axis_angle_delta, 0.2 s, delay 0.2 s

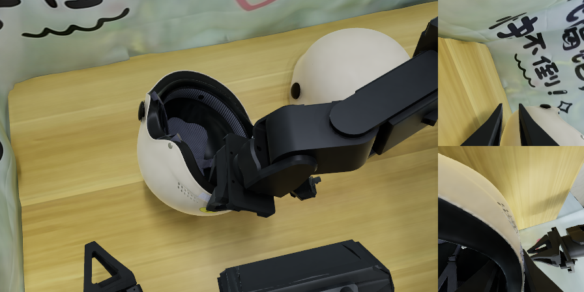R 218 32 185, -11 57 -82, -95 17 25, 22. L 181 216 160, 95 30 -10, 20 -33 92, 18. Camera 120 45 726, 30 -6 -95, -21 -98 0

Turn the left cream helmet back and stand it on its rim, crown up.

right position: 4.0 2.9 1.5; rotation: 0.80 0.24 -0.54 18.4; gripper: 0.0
left position: 0.0 0.0 0.0; rotation: -0.55 0.66 0.50 0.1; gripper: 2.0
